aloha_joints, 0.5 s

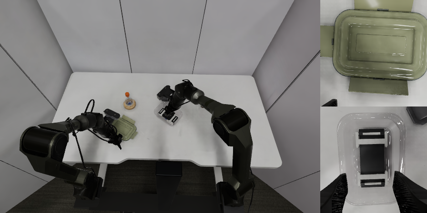R joints 34 116 -86 6 51 -25, 365 -43 98, 15 21 -97, 82 -57 1, 51. L joints -8 84 -31 -6 30 23, 228 247 47, 14 -9 -99, -48 -88 1, 96. Camera -162 -14 910, 56 3 -83, 5 -100 0
[-0.143, 1.472, -0.547, -0.101, 0.531, 0.408, 0.96, 0.598, 2.027, -1.509, 0.107, 0.894, -0.444, 0.51]

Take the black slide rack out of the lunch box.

[-0.143, 1.472, -0.547, -0.101, 0.531, 0.408, 0.96, 0.593, 2.070, -1.515, 0.112, 0.877, -0.452, 0.50]
